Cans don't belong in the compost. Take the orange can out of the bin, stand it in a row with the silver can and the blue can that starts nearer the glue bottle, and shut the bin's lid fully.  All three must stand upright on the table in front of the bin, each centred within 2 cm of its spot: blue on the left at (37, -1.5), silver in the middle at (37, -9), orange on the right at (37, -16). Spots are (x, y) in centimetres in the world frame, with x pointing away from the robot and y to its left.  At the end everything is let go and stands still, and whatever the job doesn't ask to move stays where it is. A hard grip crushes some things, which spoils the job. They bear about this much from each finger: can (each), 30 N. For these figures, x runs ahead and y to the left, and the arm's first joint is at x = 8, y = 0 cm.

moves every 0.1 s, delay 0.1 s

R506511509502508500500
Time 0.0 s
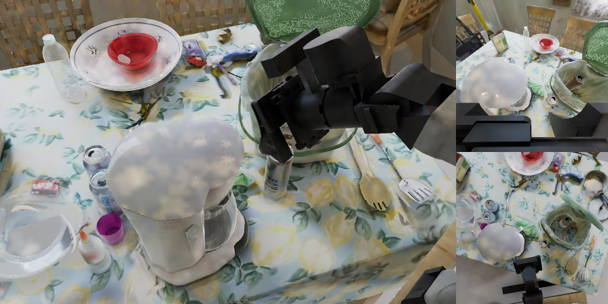C552 R519632361446565553571502571074

R513521518503515501500
R513524517503515501500
R517533519502518500500
R518535524503521501500
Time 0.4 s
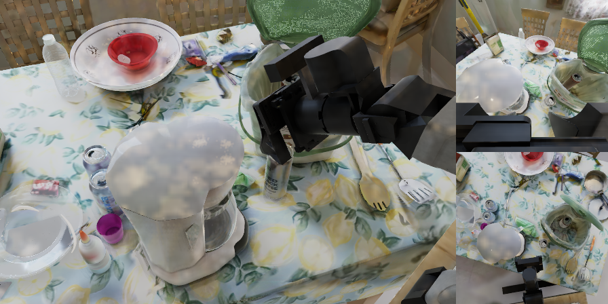C552 R521636363449563558575500566074

R519533524503521502500
R519535525504523502500
R518536527505524503500
R515533524505521503500
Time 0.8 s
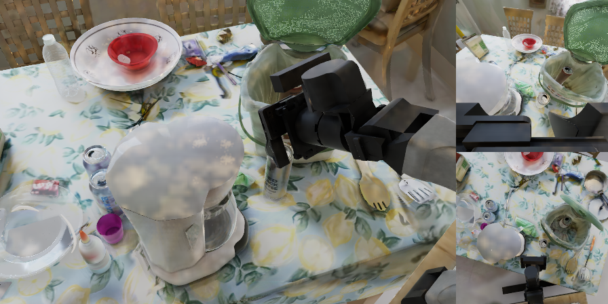C552 R525645369459561568586499552074

R513538524504524503500
R510542525504527503500
R506548523505528503500
R505547517505527502500
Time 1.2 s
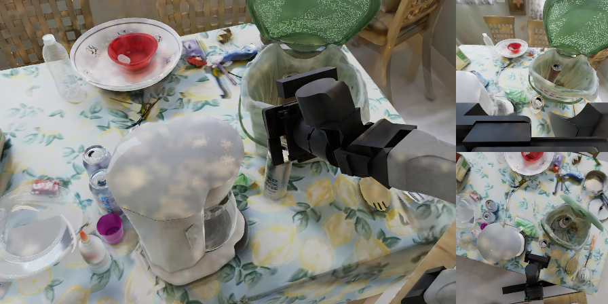C552 R528654376473555579595500532074

R502538511505523503500
R501529509505518503500
R503524507505515503500
R505525503503512501500
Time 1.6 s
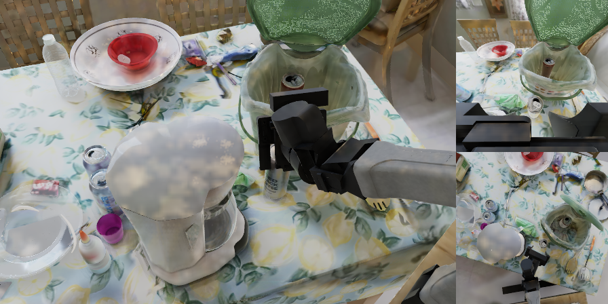C552 R527663380487551585599501514074

R505527499501509500500
R505527498500507499500
R505527497500506498500
R506527496499506498500
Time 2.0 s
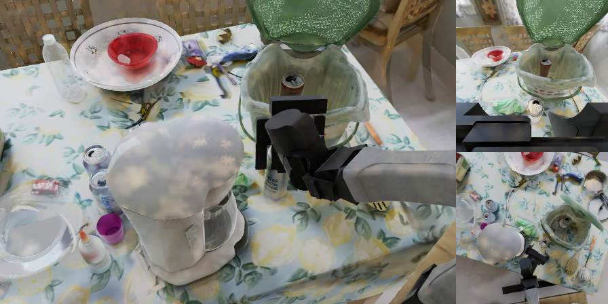C552 R526666381492547588600503507074

R506527495499505498500
R506526495499505498500
R506523495498504497500
R506521495498503497500
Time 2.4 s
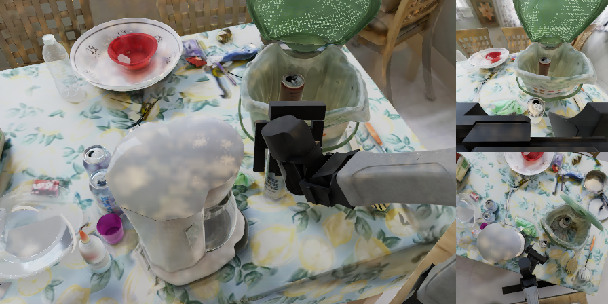C552 R526668381494545589600504504074

R507519494497503497500
R507519494497502497500
R507520493497502496500
R507520493497502496500
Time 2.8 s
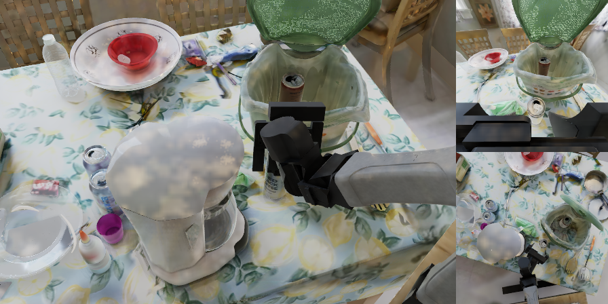C552 R526669382495545589600505503074

R507518494497501496500
R505511496498501497500
R502504499
hold
